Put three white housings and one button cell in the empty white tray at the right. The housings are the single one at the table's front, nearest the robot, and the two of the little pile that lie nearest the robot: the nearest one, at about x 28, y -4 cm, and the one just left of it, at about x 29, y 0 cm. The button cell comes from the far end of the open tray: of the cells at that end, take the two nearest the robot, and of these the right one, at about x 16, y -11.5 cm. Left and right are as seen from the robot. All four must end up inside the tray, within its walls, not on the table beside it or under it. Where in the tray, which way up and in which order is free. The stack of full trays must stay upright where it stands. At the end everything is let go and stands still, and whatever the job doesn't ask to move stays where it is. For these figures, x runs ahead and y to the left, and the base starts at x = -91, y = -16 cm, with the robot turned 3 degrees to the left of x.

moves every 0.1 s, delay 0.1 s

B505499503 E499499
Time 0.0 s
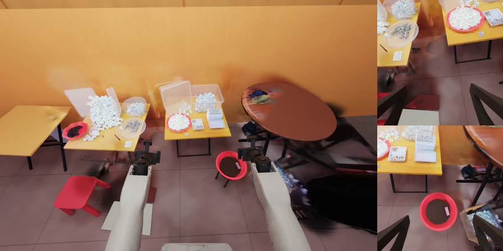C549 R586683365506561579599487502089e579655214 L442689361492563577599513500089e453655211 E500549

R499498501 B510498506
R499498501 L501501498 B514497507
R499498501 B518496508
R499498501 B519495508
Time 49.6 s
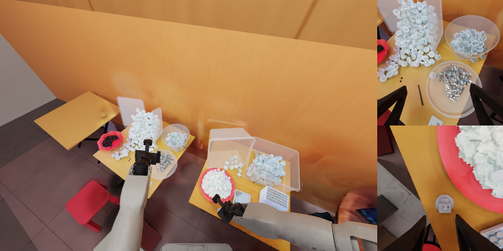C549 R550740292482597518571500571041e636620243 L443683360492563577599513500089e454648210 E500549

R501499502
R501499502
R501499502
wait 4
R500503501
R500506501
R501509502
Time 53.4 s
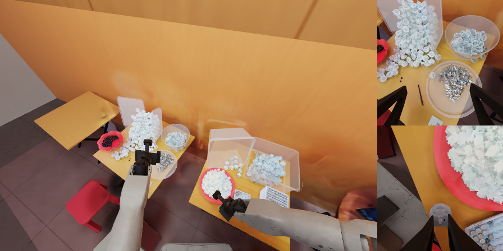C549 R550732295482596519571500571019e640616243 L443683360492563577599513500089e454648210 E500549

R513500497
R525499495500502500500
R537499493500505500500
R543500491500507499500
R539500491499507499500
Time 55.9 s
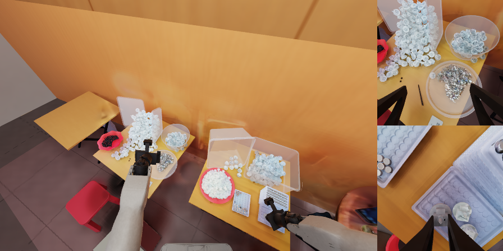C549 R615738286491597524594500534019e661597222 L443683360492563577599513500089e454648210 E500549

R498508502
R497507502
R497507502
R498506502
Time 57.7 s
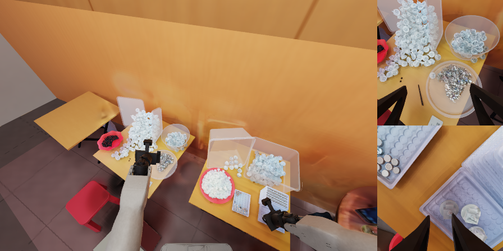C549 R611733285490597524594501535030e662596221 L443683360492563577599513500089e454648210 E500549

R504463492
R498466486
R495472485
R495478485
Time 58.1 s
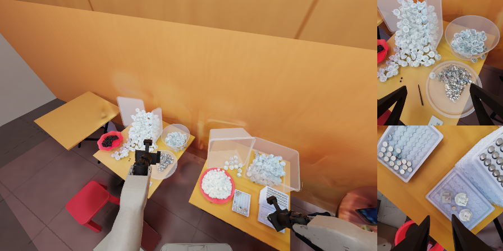C549 R611720282491597524594500535030e667586219 L443683360492563577599513500089e454648210 E500549

R499489491
R503496497
R504500500
R503499500
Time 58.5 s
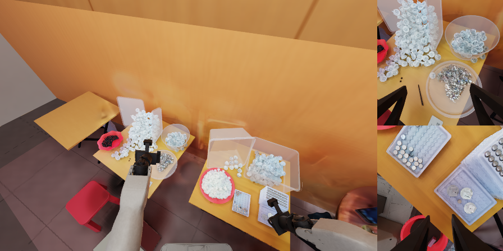C549 R609717280490597524594501535030e668583218 L443683360492563577599513500089e454648210 E500549

R503499499
R503499500
R503500500
R502500500
hold
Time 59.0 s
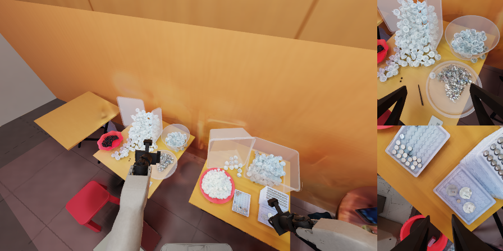C549 R610717280491597524594500535030e668583218 L443683360492563577599513500089e454648210 E500549

hold
hold
hold
hold
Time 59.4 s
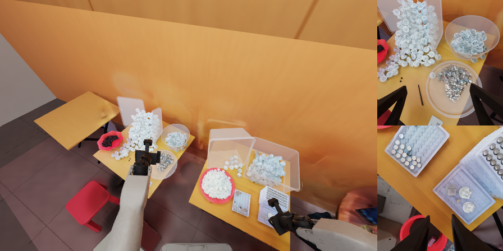C549 R610717280491597524594500535030e668583218 L443683360492563577599513500089e454648210 E500549

hold
hold
hold
hold
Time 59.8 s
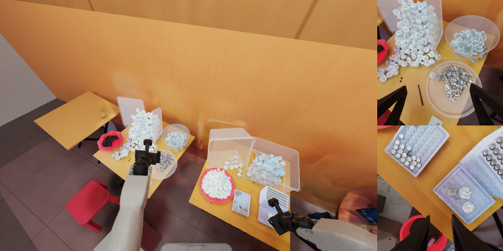C549 R610717280491597524594500535030e668583218 L443683360492563577599513500089e454648210 E500549

hold
hold
hold
hold
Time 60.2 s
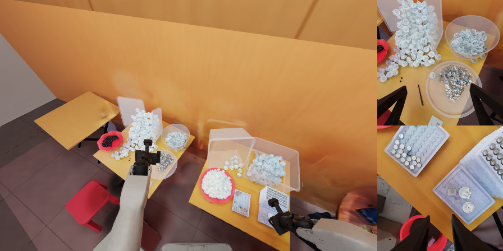C549 R610717280491597524594500535030e668583218 L443683360492563577599513500089e454648210 E500549

done
